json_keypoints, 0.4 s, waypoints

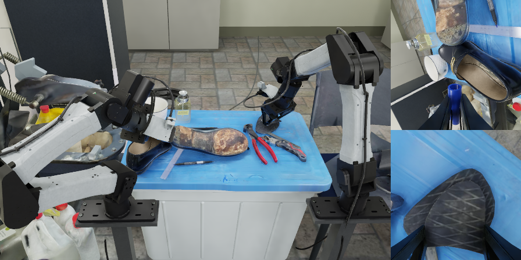R 406 -179 37, 29 18 -94, 56 -83 1, 60. L 166 237 171, 72 -19 -67, -62 25 -74, 12. Camera -613 120 702, 82 -2 -57, -2 -100 0
{"right": {"points": [371.3, -201.5, 149.8, 383.4, -146.2, 36.6, 428.4, -212.6, 37.4]}, "left": {"points": [79.8, 259.9, 251.8, 155.8, 240.5, 159.6, 175.7, 232.6, 183.2]}}

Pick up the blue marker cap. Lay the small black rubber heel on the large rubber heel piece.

{"right": {"points": [372.7, -201.0, 135.5, 391.3, -160.5, 21.7, 417.0, -199.0, 21.6]}, "left": {"points": [79.7, 259.8, 251.5, 159.5, 239.0, 163.7, 172.0, 233.9, 178.5]}}
